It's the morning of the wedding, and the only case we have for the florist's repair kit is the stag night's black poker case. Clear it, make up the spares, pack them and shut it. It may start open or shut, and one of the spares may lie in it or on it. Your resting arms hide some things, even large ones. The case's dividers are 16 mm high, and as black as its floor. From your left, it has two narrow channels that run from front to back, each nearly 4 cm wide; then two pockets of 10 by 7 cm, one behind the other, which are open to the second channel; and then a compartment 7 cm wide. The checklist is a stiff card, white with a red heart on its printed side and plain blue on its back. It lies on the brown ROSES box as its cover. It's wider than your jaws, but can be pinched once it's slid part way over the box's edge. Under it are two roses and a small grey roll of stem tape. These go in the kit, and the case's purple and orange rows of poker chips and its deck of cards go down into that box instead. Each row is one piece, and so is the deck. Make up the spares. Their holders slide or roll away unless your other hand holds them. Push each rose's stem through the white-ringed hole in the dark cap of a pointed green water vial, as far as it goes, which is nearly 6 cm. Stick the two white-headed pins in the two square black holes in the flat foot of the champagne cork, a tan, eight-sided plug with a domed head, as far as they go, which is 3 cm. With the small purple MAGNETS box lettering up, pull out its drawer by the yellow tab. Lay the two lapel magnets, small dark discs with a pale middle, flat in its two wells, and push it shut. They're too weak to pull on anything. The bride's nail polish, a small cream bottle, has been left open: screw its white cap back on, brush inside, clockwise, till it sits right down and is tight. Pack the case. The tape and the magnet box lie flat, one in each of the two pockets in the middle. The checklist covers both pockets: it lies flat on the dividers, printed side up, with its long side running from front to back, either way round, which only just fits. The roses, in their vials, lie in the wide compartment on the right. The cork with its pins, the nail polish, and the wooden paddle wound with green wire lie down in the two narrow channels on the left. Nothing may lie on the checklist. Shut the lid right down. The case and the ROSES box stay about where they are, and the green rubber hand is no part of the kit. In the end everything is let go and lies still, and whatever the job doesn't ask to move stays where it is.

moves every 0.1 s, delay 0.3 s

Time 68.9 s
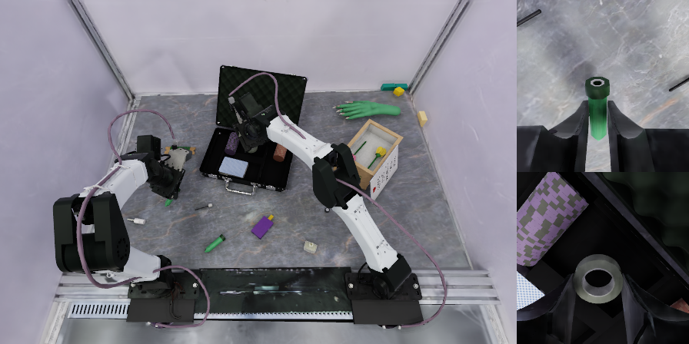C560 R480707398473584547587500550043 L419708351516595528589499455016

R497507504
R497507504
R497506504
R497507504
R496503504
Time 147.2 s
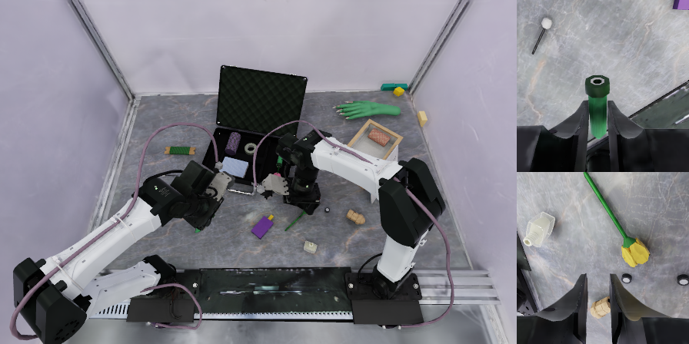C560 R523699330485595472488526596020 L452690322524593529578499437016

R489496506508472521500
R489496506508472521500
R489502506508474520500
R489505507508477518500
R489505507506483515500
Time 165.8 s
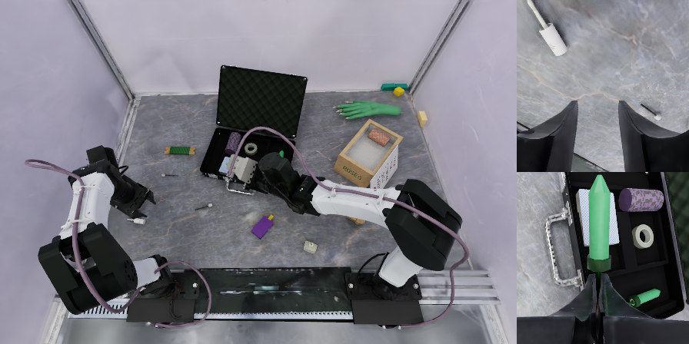C560 R482686358437550560544459580004 L402698333490598518544488589037

R513514515484528501497 L478513491493486509500
R513511515485528501497 L484510492494491507500
R515513515485529501497 L488509492494495506500
R517515515485529500497 L490509491494496505500
R516518514485529500497 L490509491494497505500
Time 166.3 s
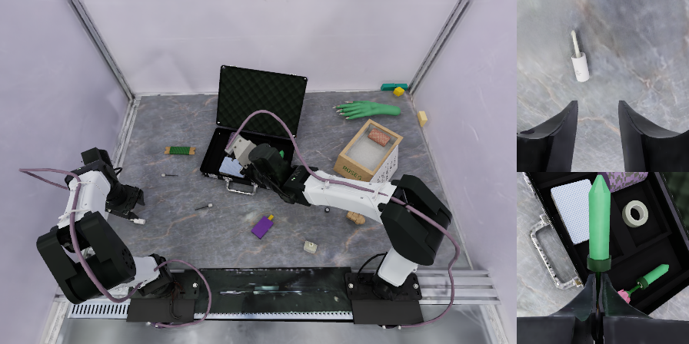C560 R484686363453557567568475569004 L395701333480597511525494597037

R517520512485529500497 L490509491494497504500
R517522511485529500497 L492508492494498504500
R517522511485529500497 L494507493495498503500
R517522511485529499497 L497504494497499502500
R517522510485529499497 L500503496
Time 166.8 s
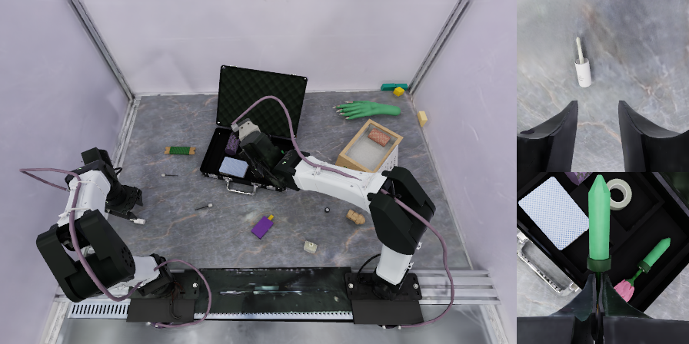C560 R487688369471566570587488547004 L393702332477597508523498597037

R518522509485529499497 L502502497
R520523507485529499497 L502501499
R520522506485528498497
R520521505486527498497
R517519502488521496497
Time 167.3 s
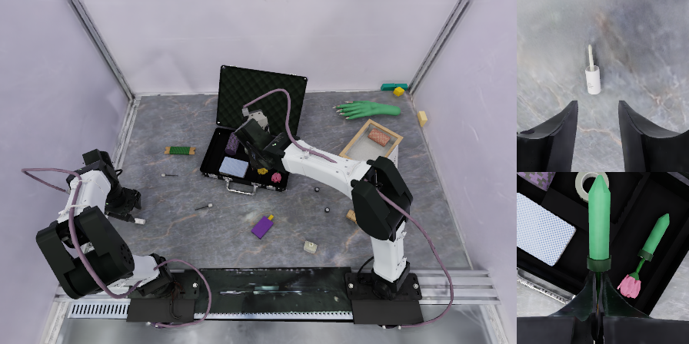C560 R490692375488576564598499519004 L392703330475597505522501598037

R517519499489518496497
R516518498490516495497
R515517500490516496497
R513516500491514496497
R513516499491513496497
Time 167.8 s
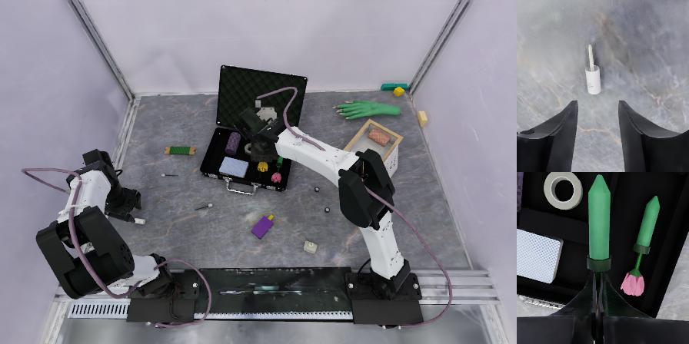C560 R493695378501583556600503494004 L392703330475597505522501598037

R512517497491512496497
R510515496492509496497
R508514494493506495497
R508513493494503495497
R506512494495502495497
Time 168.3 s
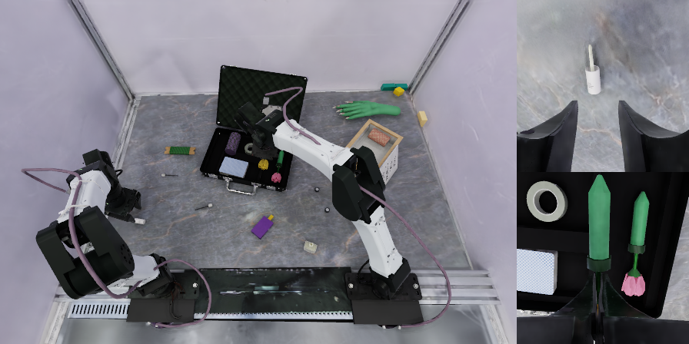C560 R495696380507586551598504479004 L392703330475597505522501598037

R506512494496501495497
R505512495496501495497
R505511495496500496497
R504507497497500497497
R502502498
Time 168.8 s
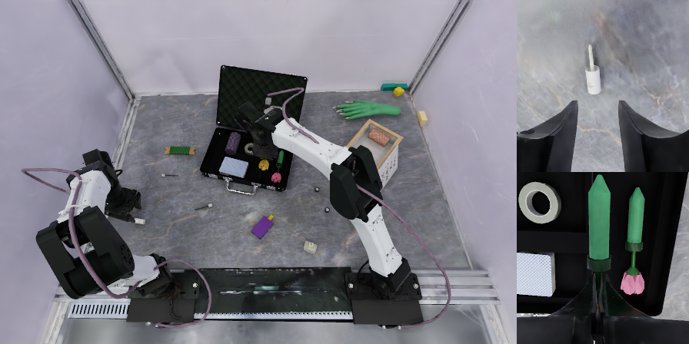C560 R496697379510587548597502477004 L392703330475597505522501598037

hold
R500498501
hold
hold
hold
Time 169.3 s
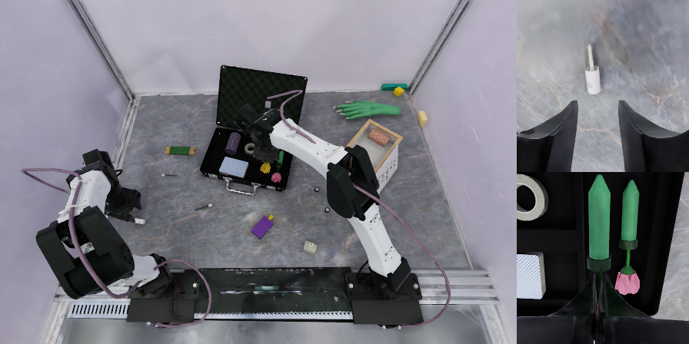C560 R497699378512588545597499477004 L392703331475597505522501598037

R500509501 L500501496500497500500
R501518502 L499502493500494500500
R501529502501501500497 L499508494500494500500
R502534501 L498511496500496500500
R501527503 L498510499
R500520505 L497513502
R499516505 L496515503
R501515503 L496517503
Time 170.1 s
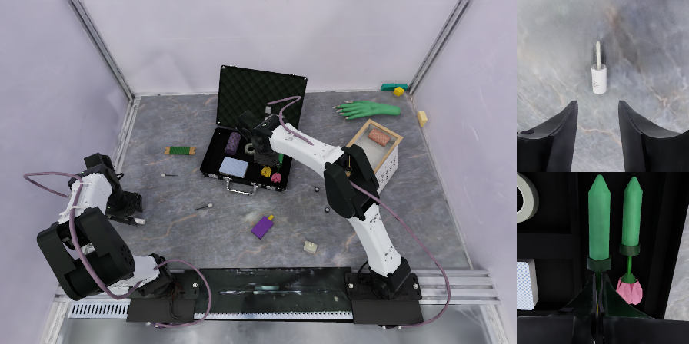C560 R497707378513588545597498477004 L393706328476597503518502598037

R502514502 L496513503
R503513501 L496511504
R503511501 L496510503
R504509500 L497512502
R504509500 L497512501
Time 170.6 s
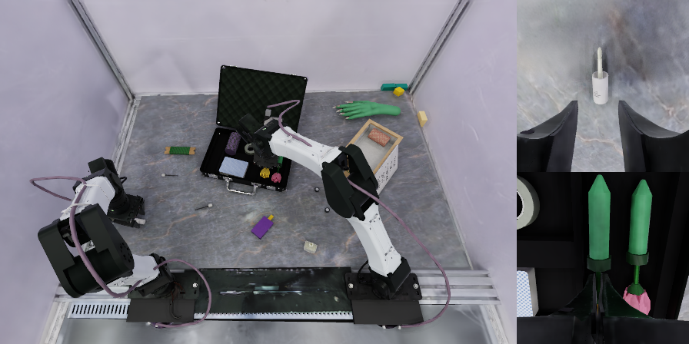C560 R496709379511588546597500477004 L393710328476597503518501598037

R504509499 L497512502
R504508500 L496512502
R503505500 L497509502
R502502501 L497507502
L497504502
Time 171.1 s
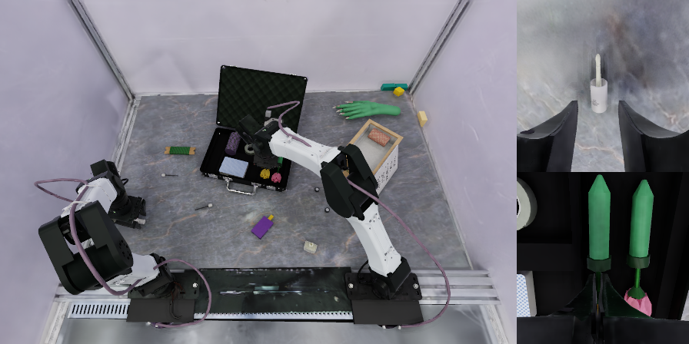C560 R497711379512588546597500476004 L393713328476597504518501598037

L497504501
L498504500
L498504500
L498503500
L498502500
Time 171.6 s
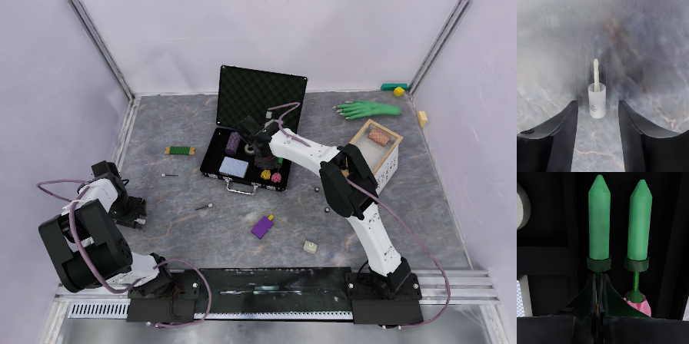C560 R497712379512588546597499476004 L393714329476597504517500598037

hold
hold
hold
hold
R499499500500500500514 L500500500500500500464
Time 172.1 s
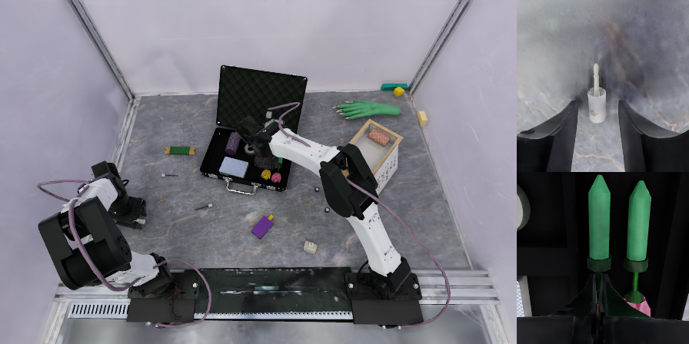C560 R497711379512588546597499476004 L392715329476597504517501599037

R499499500500500500513 L500500499500500500464
R499499500500500500512 L500500500500500500477
L500500499500500500487
L500500500500500500487
L500500500500500500487
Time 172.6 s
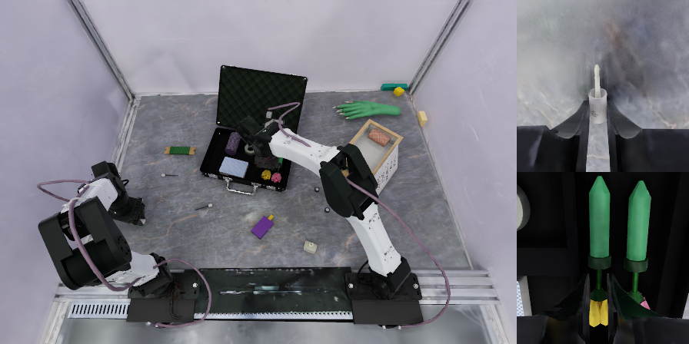C560 R497711379513588546597499476016 L392715329476597504517500599014

R499495500
R500491500
R499478500 L500493500
R500467499 L500487500
R500463499 L509479498500505500490
R501465497 L516471498500509501490
R500475496500496499500 L529471498501516501490
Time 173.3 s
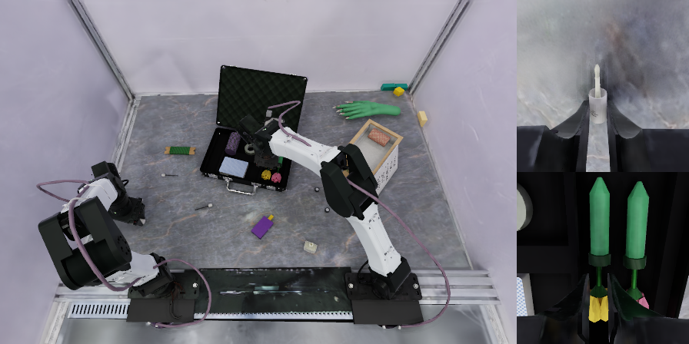C560 R497708379512588546597499476016 L392715329476597503517501599014

R498483496500493500500 L539477498501522501490
R497490496500493500500 L532485497500519501490
R491490497501487501500 L535493491498519500490
R484490498502481503500 L538498485497521500490
R483490499502481503500 L533499485497518500490
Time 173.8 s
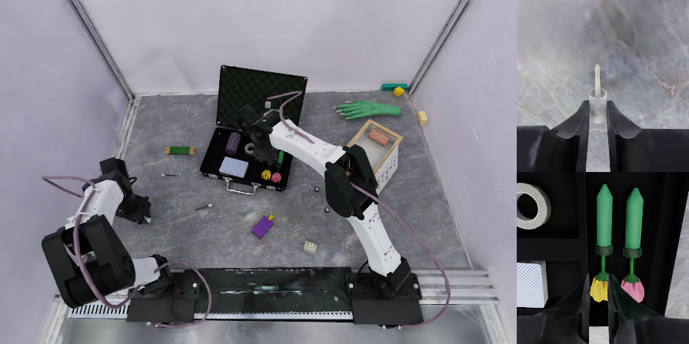C560 R496701380512588547597499477016 L402708329476596510533498594014

R479489499502478505500 L536497486498520500490
R474485499503475506500 L536497488498520501490
R475485498503477506500 L531499488497517501490
R473484497504475507540 L534499487497518501490
R470482497505473508540 L534498487498517501490
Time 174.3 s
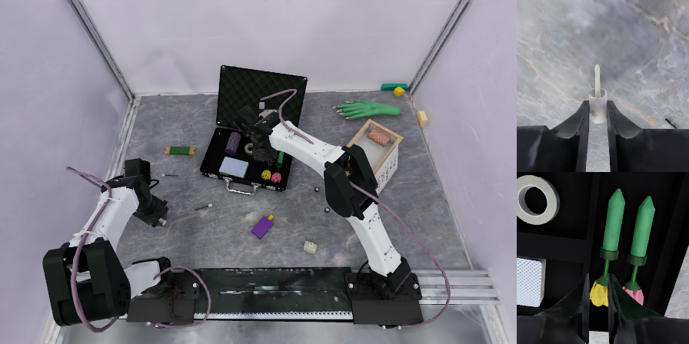C560 R494703381505587548600498492016 L415707327479597515554498584015

R472481496504476507540 L529498488499515501490
R469478497505474508515 L532498488499517501490
R466476498505472509511 L532498487499516502490
R469477498505476508500 L527499488499514502490
R468478498505474509500 L531499488499516502490
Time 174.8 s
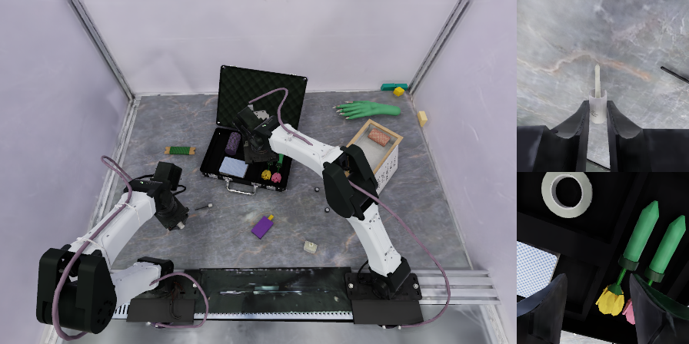C560 R489705381493587548599500514068 L428708324484597519574499567015

R466479498506472509500 L531499490499516502490
R468479498505475508500 L526499492499513503490
R466480498506474508500 L532497493500516502490
R464481498505472508500 L535494497501516501490
R466482499505475509500 L532492501503514500490
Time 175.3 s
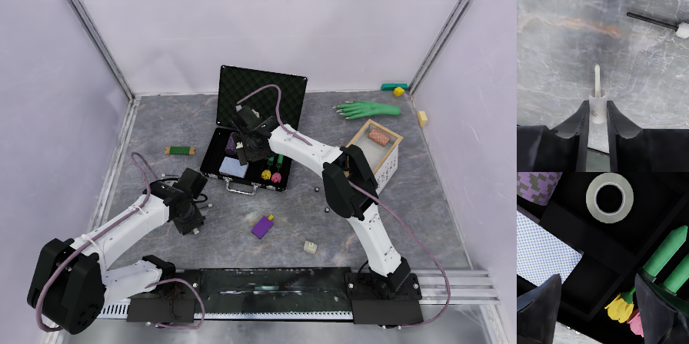C560 R482704382478586546593504537070 L442709319489597521589500545015

R464485499505473509500 L538490503504516499490
R464492498505472508500 L542490504504517499490
R468494498504475507500 L538490505504515499490
R467494498504474507500 L541492505504516498490
R469493498504474507500 L537493505504515497490
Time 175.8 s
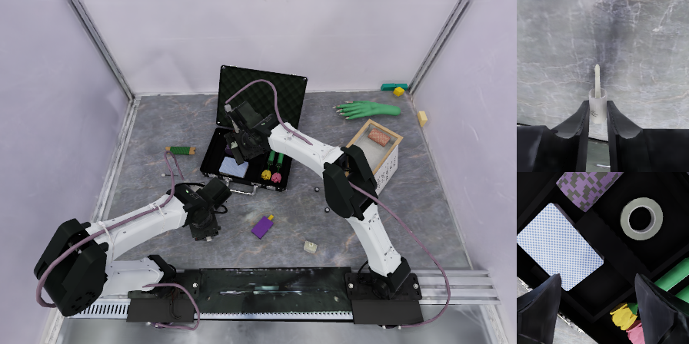C560 R476700382465584542582506557070 L452709316491598520597504526015

R470492498504475507500 L535494504504515498490
R471493497504474507500 L531499504504513497490
R473494496504474507500 L524503505504510497490
R474495495503475507500 L519505506504508497490
R480495495502480506500 L515503505503507498490
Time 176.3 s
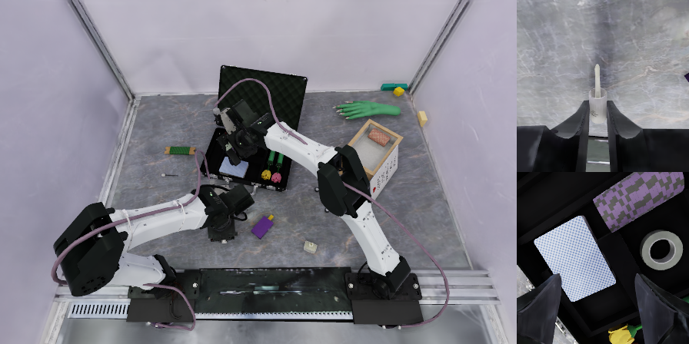C560 R469701383454581535568507573070 L464711315495597522600503508015

R480494495502480506500 L510503504503505499490
R481494494502481505500 L507503503502504500490
R480494494502480506500 L505503502502504500490
R481495494502480505500 L503504501501504500490
R482496493501480505500 L502503500501504500490
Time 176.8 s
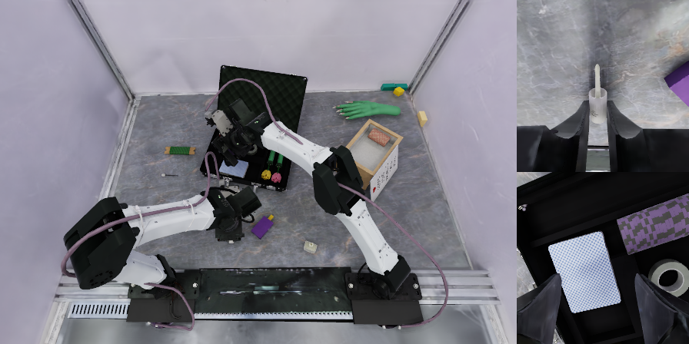C560 R464702383445579528553507585070 L467713316498597524600501505015

R482496493501480505500 L501502499501504501490
R486496492501484505500 L501501499501503501490
R489496491500487504500 L501501499501503501490
R491495491500490504500 L501501499501503501490
R491494493500492504500 L500501499501503501490
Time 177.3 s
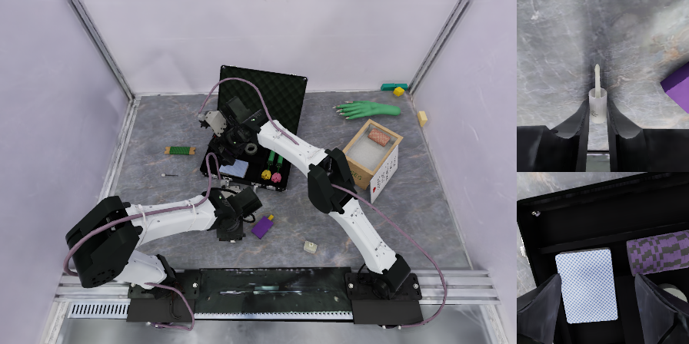C560 R460702383440578521539506592070 L468714316499597524600500504015

R491493494500492505500 L500500499501503501490
R491493494500493505500
R492494495500494505500
R493494497500496504500
R495495499501497503500
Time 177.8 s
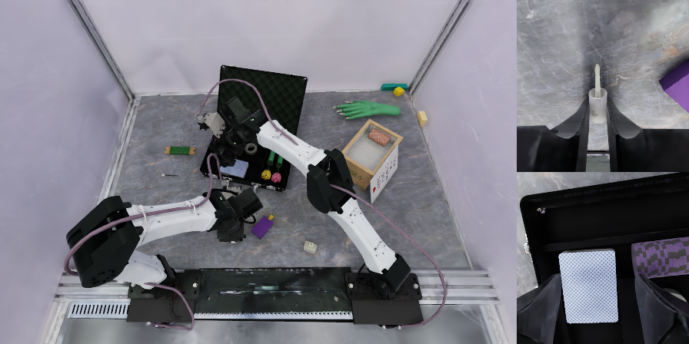C560 R459702382439577517535507593070 L469714316499597525600500502015

R497496501
R498496502
R499497502
R500498501
hold
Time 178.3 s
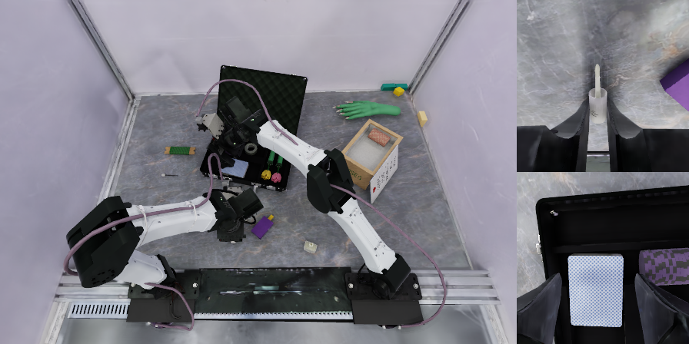C560 R458701381436576514530508595070 L468714316499597525600501501015

hold
hold
R500500496 L500500500500500500518
R498500492 L500500500500500500518
R499506493 L500494500500500500517
R500507496 L500487500
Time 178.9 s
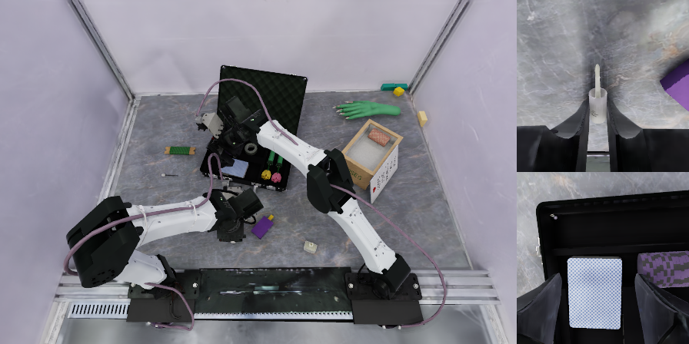C560 R457701381436575515530507595070 L468714316499597525600501501015

R498503499 L500483500
R496499500502500502500 L501479501
R495494502503500502500 L504477503
R495493501503501502500 L505478503
R496496500502501502500 L504480502
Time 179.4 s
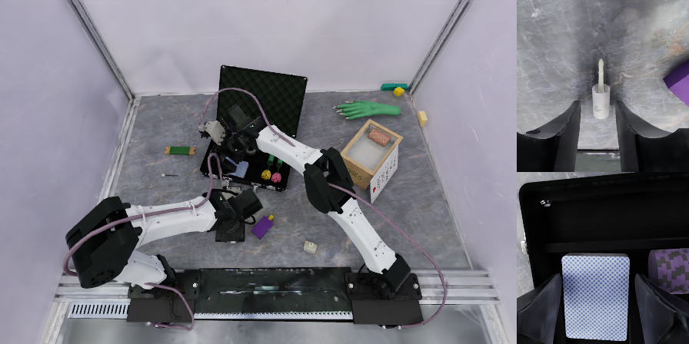C560 R459710380438577512531510595070 L467713315497597524600502501032

R497497500 L502484502
R498498499 L503486502
R498498499 L503488502
R498499499 L504489503
R499497499 L505489504
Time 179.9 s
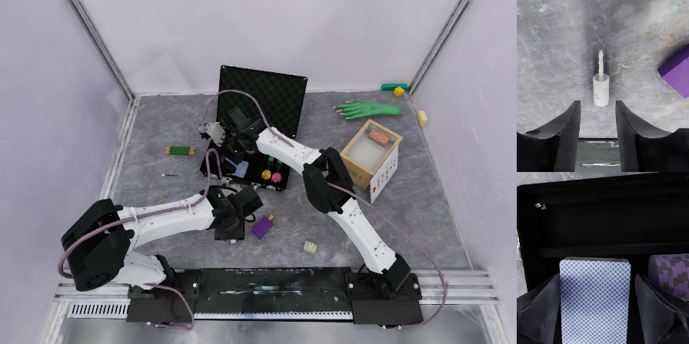C560 R458712380437576513530509595070 L467709316498597524600502501032

R500497499 L505489504
R500497499 L505490504
R500496499 L502494502
R500497499
R500497499
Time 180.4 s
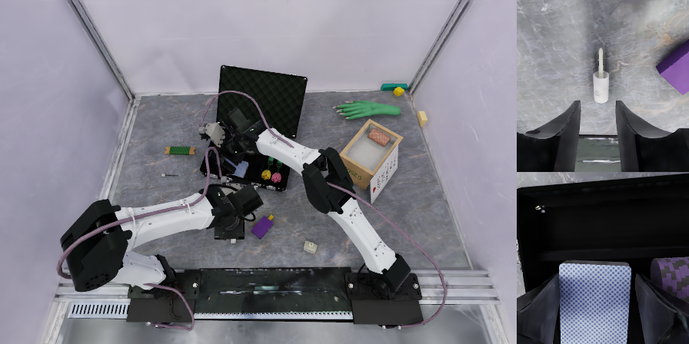C560 R458712380436575513530508595070 L468707316499597525600501501032

R500497499
R500497499
R501497499
R501497499
R501497499
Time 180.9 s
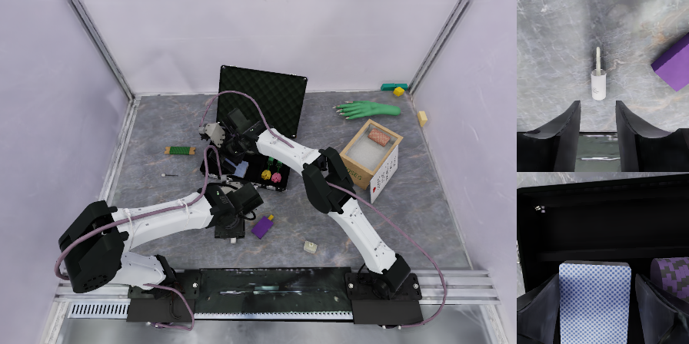C560 R457712380436575514530508595070 L468706316499597525600501501032

R501497499
R500497499
R500497499
R500497499
R500497499
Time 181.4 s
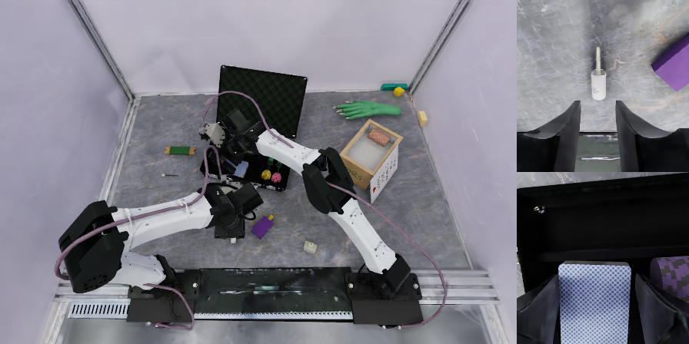C560 R458712380436576515531508595070 L468706316499597525600501501032

R501497499
R500497499
R500498499
hold
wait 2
R499499501501499500460 L494497505500496500500
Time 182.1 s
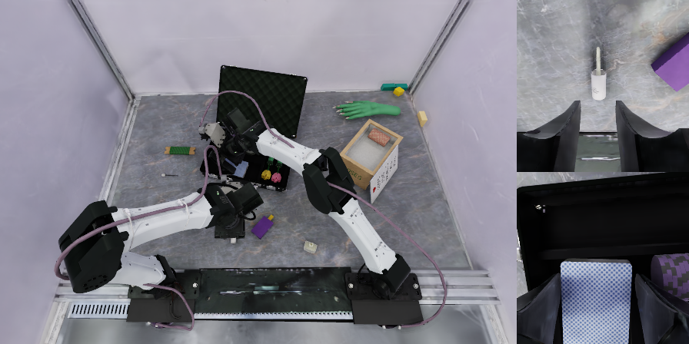C560 R458712380437576515531508595070 L468706316499597525600501501032

R499499501501499500460 L488494511500493500500
R499499502501500500460 L477491519500487501500
R500499502501500500460 L469488525501482501500
R500499502501500500460 L472487522501484501500
R500494502 L471489523501483501500
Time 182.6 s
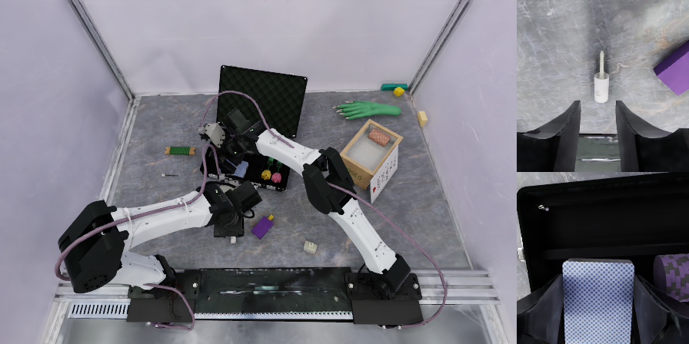C560 R458712380437576514531509595064 L466706319497597525600501507032

R500490502 L470492523501482501500
R500489502 L475495519501485501500
R498476502502500502490 L472496521501483501500
R498464503504499504490 L472496523501482501500
R497463503504499505490 L477496520501484500500
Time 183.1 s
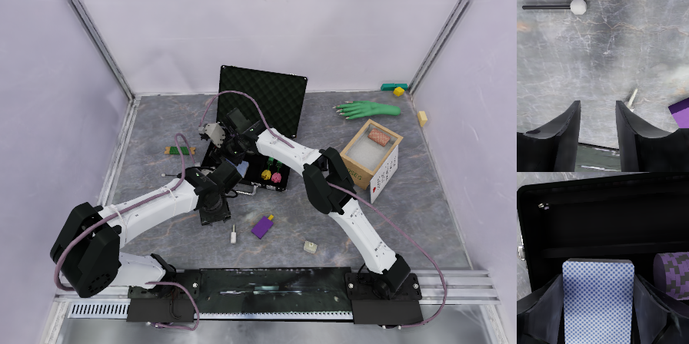C560 R458711379437577514532509594064 L454704328490596524595502532032

R497458503504499506490 L474497523501482501500
R496457504505499506490 L473499523500481502500
R496466503504499505490 L478500520500483501500
R508471503502500504490 L473500523500480501500
R521475504502502502490 L472500524500479501500
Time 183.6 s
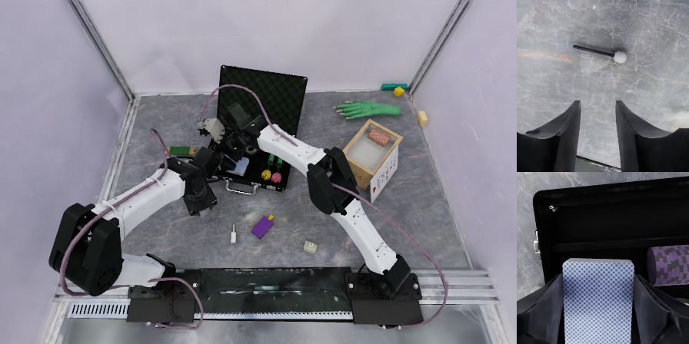C560 R458702380436575516531507595064 L444703336484596523587502550032

R522480503 L477499522501482501500
R530480504501502501490 L477499521501482501500
R535480509502503501490 L480500518501483501500
R542483509501503500490 L478499521501482500500
R534487508 L481500517500484500500
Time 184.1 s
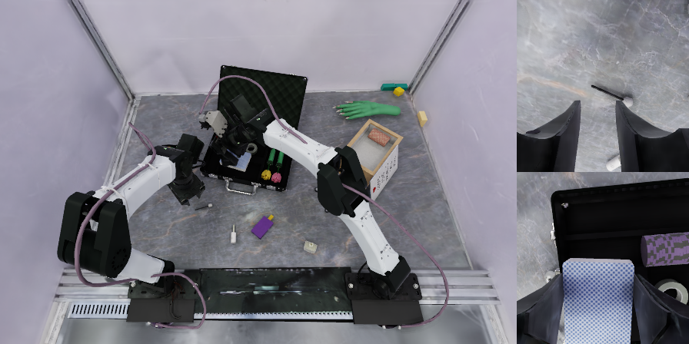C560 R462692379435574518533505594064 L433703344478596519573503568032

R533485507502502501490 L480500516500484501500
R534486504501501501490 L481500516500483501500
R539487502500502500490 L477501518500481501500
R531488503 L480501514500484501500
R534489504500501501490 L480501514500484501500
